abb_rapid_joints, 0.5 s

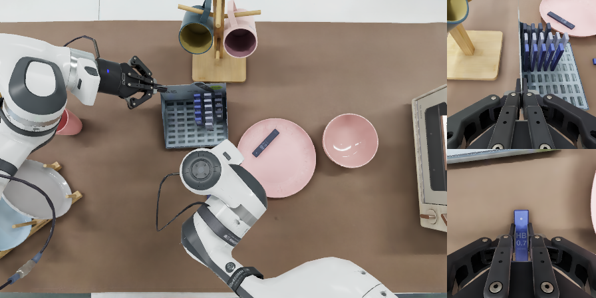R joints 36 25 7 -105 -4 129 51, 459 33 13, 0 0 -100, -7 -100 0, 18. L joints -1 29 -12 -91 -52 117 108, 681 155 129, 1 -77 -64, -100 -1 0, 3. Camera 439 -1 854, 12 0 -99, -1 -100 0
T_ROB_R: MoveAbsJ [35.6,25.0,7.3,-105.4,-4.2,129.3,50.6], vmax, fine, tool0;
T_ROB_R: g_MoveTo 17.7;
T_ROB_L: MoveAbsJ [-1.4,29.4,-12.1,-91.4,-51.9,116.8,108.1], vmax, fine, tool0;
T_ROB_L: g_MoveTo 3.3;

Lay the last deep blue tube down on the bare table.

T_ROB_R: MoveAbsJ [36.2,24.6,6.4,-105.1,-3.4,128.8,50.4], vmax, fine, tool0;
T_ROB_R: g_MoveTo 0.3;
T_ROB_L: MoveAbsJ [-1.3,29.9,-11.8,-90.7,-51.2,116.1,107.6], vmax, fine, tool0;
T_ROB_L: g_MoveTo 0.1;
